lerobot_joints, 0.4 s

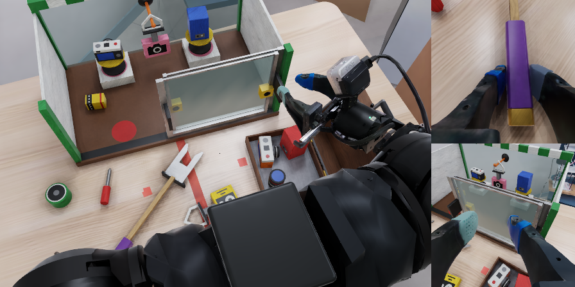R joints -44 40 18 125 38 12 -3, 268 -175 280, 90 39 -21, 40 -92 -1, 33. L joints 12 -46 34 55 -5 -25 -42, 167 200 14, 52 -66 -55, -79 -62 0, 20. Camera -51 66 787, 45 -16 -88, -34 -94 0
{"right_j1.pos": -44.2, "right_j2.pos": 40.0, "right_j3.pos": 17.8, "right_j4.pos": 124.9, "right_j5.pos": 38.5, "right_j6.pos": 11.8, "right_j7.pos": -3.3, "right_grip.pos": 36, "left_j1.pos": 12.0, "left_j2.pos": -45.5, "left_j3.pos": 34.4, "left_j4.pos": 54.9, "left_j5.pos": -4.6, "left_j6.pos": -25.4, "left_j7.pos": -42.4, "left_grip.pos": 21}

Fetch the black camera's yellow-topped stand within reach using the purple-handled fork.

{"right_j1.pos": -44.2, "right_j2.pos": 40.0, "right_j3.pos": 17.8, "right_j4.pos": 124.9, "right_j5.pos": 38.5, "right_j6.pos": 11.8, "right_j7.pos": -3.3, "right_grip.pos": 37, "left_j1.pos": 23.9, "left_j2.pos": -53.7, "left_j3.pos": 29.2, "left_j4.pos": 70.0, "left_j5.pos": -13.1, "left_j6.pos": -22.3, "left_j7.pos": -37.1, "left_grip.pos": 8}
